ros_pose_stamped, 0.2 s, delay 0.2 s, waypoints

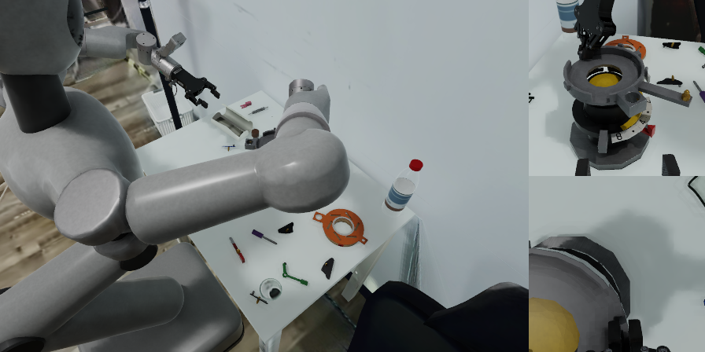R 528 -83 167, 26 27 -93, 75 -66 1, 6. L 398 173 248, 28 -91 -31, -96 -29 0, 50. Camera 21 -565 878, 39 49 -78, 78 -63 0
right_pose: {position: {x: 0.5284, y: -0.0834, z: 0.1665}, orientation: {x: -0.895, y: -0.404, z: -0.177, w: 0.072}}
right_gripper: {position: 0.0055}
left_pose: {position: {x: 0.3985, y: 0.1725, z: 0.2476}, orientation: {x: 0.651, y: -0.482, z: 0.472, w: 0.347}}
left_gripper: {position: 0.0499}

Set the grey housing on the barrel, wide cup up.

right_pose: {position: {x: 0.5282, y: -0.0832, z: 0.1637}, orientation: {x: -0.894, y: -0.405, z: -0.179, w: 0.069}}
right_gripper: {position: 0.0000}
left_pose: {position: {x: 0.3983, y: 0.1723, z: 0.2475}, orientation: {x: 0.649, y: -0.482, z: 0.474, w: 0.349}}
left_gripper: {position: 0.0495}
